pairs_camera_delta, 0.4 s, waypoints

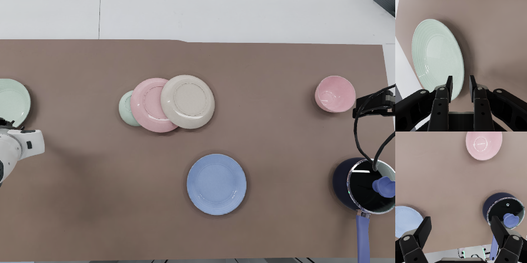R 374 -31 447, 1 14 99, 99 15 -4, 88. L -590 -15 690, -50 -29 82, 57 61 56, 28. Camera 755, 2 -17 -99

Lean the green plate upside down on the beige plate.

L: position x=-20 y=-13 z=+34 rotation rx=+0.1 ry=-0.2 rz=+0.0 grip=-1
